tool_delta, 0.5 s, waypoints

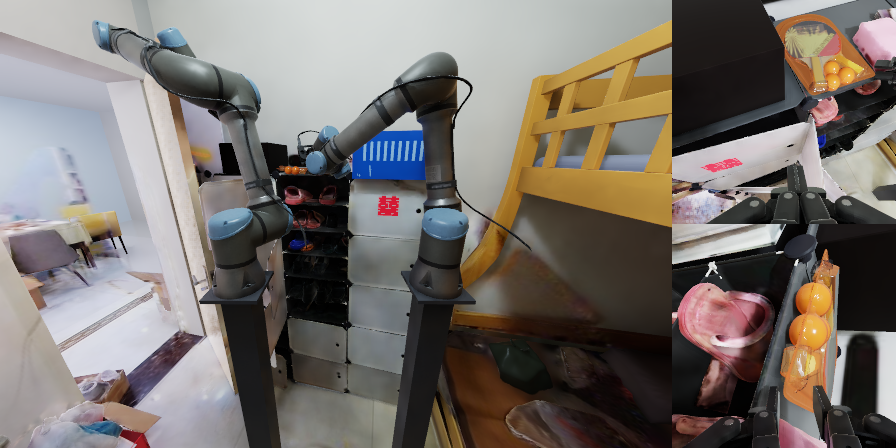R -144 46 1106, -41 43 81, -19 -90 38, 30. L -467 -140 1001, 31 81 50, 85 0 -53, 0. Camera 387, 0 30 95, 100 0 0

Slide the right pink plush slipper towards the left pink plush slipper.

R492510397512512494499 L500500500500500500501
